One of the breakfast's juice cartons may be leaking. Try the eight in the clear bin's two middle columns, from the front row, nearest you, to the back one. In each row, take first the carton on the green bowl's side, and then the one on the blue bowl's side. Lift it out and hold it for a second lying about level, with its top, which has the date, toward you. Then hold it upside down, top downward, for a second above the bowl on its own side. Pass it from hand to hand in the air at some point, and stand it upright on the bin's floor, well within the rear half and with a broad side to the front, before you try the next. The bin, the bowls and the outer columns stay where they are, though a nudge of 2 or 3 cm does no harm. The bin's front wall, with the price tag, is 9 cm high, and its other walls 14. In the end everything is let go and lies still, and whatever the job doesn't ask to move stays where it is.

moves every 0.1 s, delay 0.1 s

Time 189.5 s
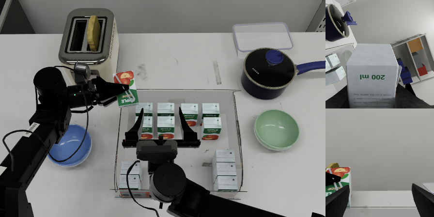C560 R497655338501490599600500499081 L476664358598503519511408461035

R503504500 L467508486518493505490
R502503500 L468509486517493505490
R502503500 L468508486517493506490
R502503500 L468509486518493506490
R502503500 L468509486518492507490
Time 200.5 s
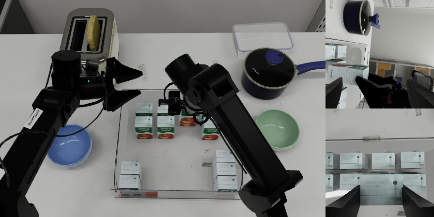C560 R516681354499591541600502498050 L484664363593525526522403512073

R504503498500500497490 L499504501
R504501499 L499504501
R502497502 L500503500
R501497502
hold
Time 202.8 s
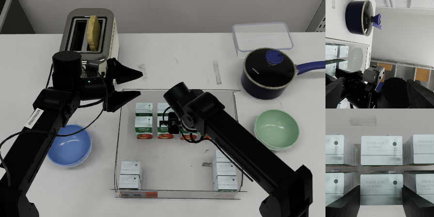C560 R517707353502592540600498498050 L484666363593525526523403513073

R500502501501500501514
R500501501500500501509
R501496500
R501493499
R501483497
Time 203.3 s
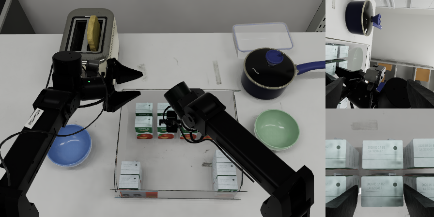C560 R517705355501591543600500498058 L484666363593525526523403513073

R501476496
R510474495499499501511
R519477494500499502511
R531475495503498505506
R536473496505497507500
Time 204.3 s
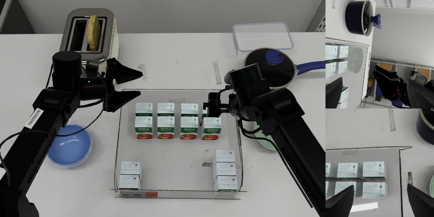C560 R543677354489581557599514500069 L484666363593525526523403513073

R531477498509496508500
R522483498507495507500
R515486499506495506500
R505494499503496504500
R498498499501497503500
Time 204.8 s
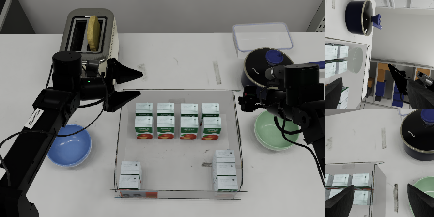C560 R558668354481572567597523504069 L484666363593525526523403513073

R495501499500497502500
R496501499
R496501499
R496501499
R498500499
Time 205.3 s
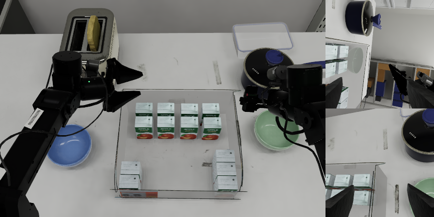C560 R558668354479571567597524506069 L484666363593525526523403513073

hold
hold
hold
hold
hold
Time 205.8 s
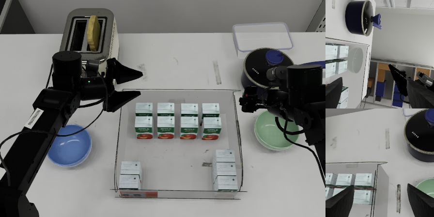C560 R557668354477571566597525507069 L484666363593525526523403513073

hold
hold
hold
hold
hold
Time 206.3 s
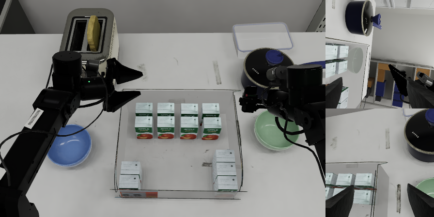C560 R557668354477571566597525507069 L484666363593525526523403513073

hold
hold
hold
hold
hold
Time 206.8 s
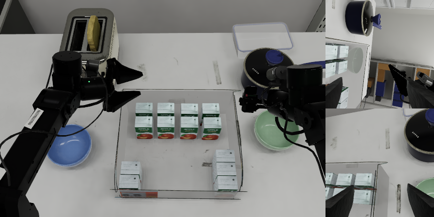C560 R557668354477571566597525507069 L484666363593525526523403513073

done
